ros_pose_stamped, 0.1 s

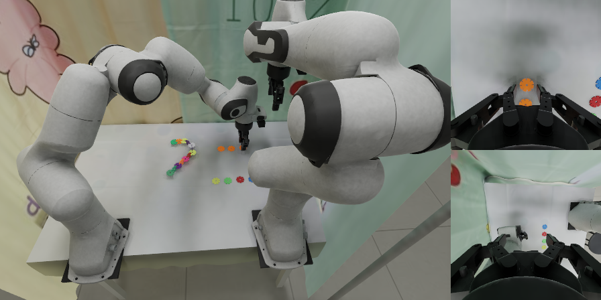R 328 -315 308, 0 1 -100, -100 3 0, 85. L 390 -225 30, -1 0 -100, -100 -7 0, 42. Camera -404 -96 863, 67 -4 -74, -7 -100 0
right_pose: {position: {x: 0.3279, y: -0.3152, z: 0.3085}, orientation: {x: -0.696, y: 0.718, z: 0.004, w: 0.003}}
right_gripper: {position: 0.0849}
left_pose: {position: {x: 0.3897, y: -0.2253, z: 0.0295}, orientation: {x: 0.733, y: -0.680, z: -0.003, w: 0.001}}
left_gripper: {position: 0.0424}

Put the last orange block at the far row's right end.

left_pose: {position: {x: 0.3684, y: -0.1962, z: 0.0808}, orientation: {x: 0.733, y: -0.680, z: -0.003, w: 0.001}}
left_gripper: {position: 0.0823}
